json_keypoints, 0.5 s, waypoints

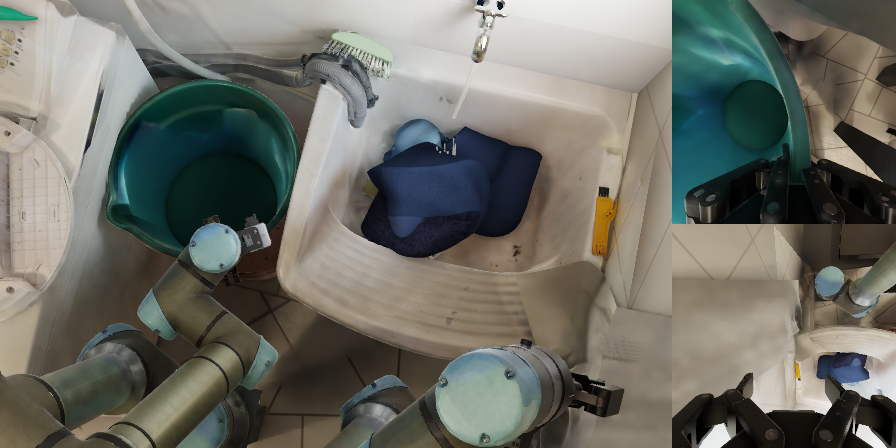R 174 -234 875, 18 -37 -91, 6 93 -36, 88. L 306 264 209, 13 10 -99, -81 -56 -16, 5. Camera 78 -9 1895, 19 5 -98, 25 -97 0
{"right": {"points": [151.6, -189.4, 984.8, 170.2, -283.5, 894.9, 177.1, -183.5, 855.9]}, "left": {"points": [290.9, 252.0, 327.7, 295.5, 257.1, 207.2, 316.3, 271.3, 211.3]}}

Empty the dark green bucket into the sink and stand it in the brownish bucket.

{"right": {"points": [151.8, -189.4, 984.7, 170.2, -283.7, 894.8, 177.2, -183.6, 855.8]}, "left": {"points": [285.9, 266.6, 295.5, 293.8, 271.2, 175.4, 311.3, 280.4, 178.6]}}
